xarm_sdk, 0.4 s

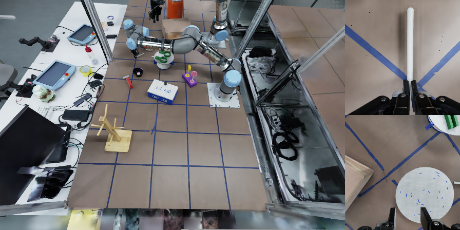R 601 -217 261, -1 0 -100, 63 78 -1, 36. L 792 -20 27, 0 0 -100, -66 75 0, 6. Camera 467 1124 1014, -4 -47 -88, -100 -2 5
right.set_servo_cartesian([601.4, -216.6, 261.3, -179.7, -0.1, 141.2])
right.set_gripper_position(354)
left.set_servo_cartesian([792.4, -19.7, 26.7, 179.8, 0.0, -138.3])
left.set_gripper_position(59)

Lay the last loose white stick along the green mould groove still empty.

right.set_servo_cartesian([601.5, -216.5, 261.5, -179.7, -0.1, 141.2])
right.set_gripper_position(346)
left.set_servo_cartesian([793.3, -19.7, 62.7, 180.1, 0.1, -138.3])
left.set_gripper_position(2)
